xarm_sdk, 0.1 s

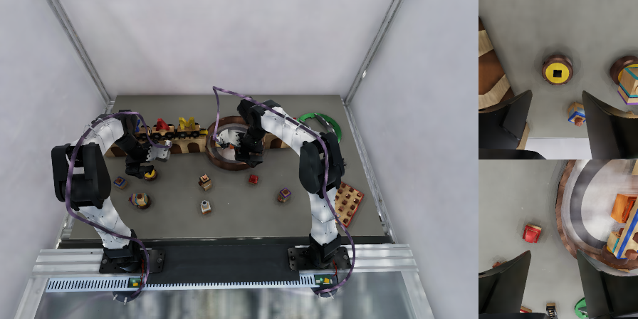R 346 -87 98, -4 32 -95, 99 10 -1, 67. L 326 313 65, -2 -26 -96, -100 4 1, 71. Camera -184 -23 902, 54 -2 -84, -2 -100 2
right.set_servo_cartesian([345.6, -86.9, 97.5, -179.6, -18.9, 95.7])
right.set_gripper_position(673)
left.set_servo_cartesian([326.4, 312.9, 64.9, 179.6, -15.2, -92.2])
left.set_gripper_position(720)

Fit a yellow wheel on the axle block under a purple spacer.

right.set_servo_cartesian([284.2, -128.4, 113.5, -185.0, -0.3, 108.8])
right.set_gripper_position(519)
left.set_servo_cartesian([326.4, 312.9, 64.9, 179.5, -15.2, -92.2])
left.set_gripper_position(722)
